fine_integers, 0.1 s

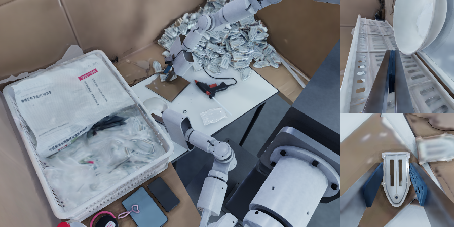R 609 -110 25, 30 34 -89, 76 -65 1, 37. L 477 125 88, 94 1 -34, -34 0 -94, 0. Camera 83 498 985, 34 -41 -85, -77 -64 0
60889,-10975,2463,-26187,-12056,-6356,3702,47746,12456,8841,-14658,14560,-10179,0

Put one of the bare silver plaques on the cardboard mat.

60962,-10933,2554,-26165,-12078,-6367,2577,47573,12055,8966,-14704,14575,-10287,0
